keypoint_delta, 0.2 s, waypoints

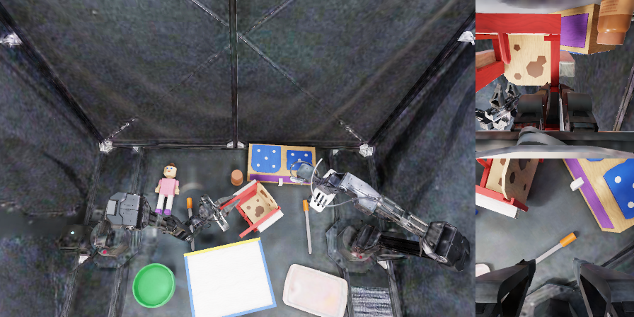R 266 1039 349, -20 97 14, 57 0 82, 39. L -8 1130 373, 82 -5 57, -57 1 82, 12. Camera 1260, 0 90 43, 100 0 0

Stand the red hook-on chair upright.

R498500500498500496503500503 L495505497508499490495500509
